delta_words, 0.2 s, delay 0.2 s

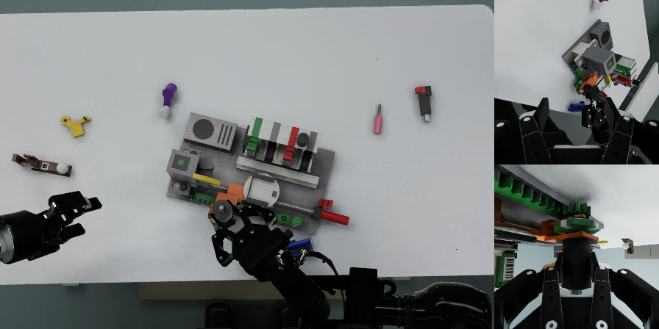R -45 1157 149, -57 50 66, -76 0 -65, 37. L -273 1030 126, 59 74 32, 54 -66 53, 70. Camera 1243, 0 98 21, 100 0 0

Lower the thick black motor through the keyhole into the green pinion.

R right 1 down 1 away 1 tipaway 0 open 13 L tipaway 0 open 1
